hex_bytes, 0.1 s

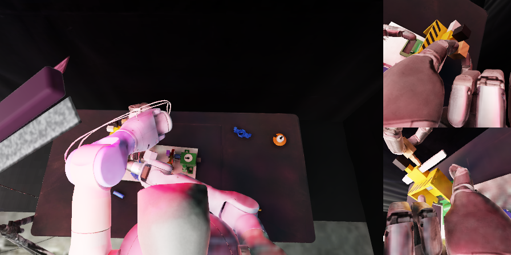R -256 1052 398, -22 9 97, 97 2 22, 68, tips -60 -50 201, -58 -131 203, -28 -74 101, -8 -76 93, 11 -84 84. L -283 1013 473, -94 33 -2, 10 34 94, 11, tips -44 85 191, -44 105 191, -28 79 96, -7 80 91, 12 87 82. Camera 1201, 0 91 41, 100 0 0

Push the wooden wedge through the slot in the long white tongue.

80080080080080080042B8008008008008008008008008008008008008008008007EF7FF80A800800800FFF800800800800800800800800800800800800800800800
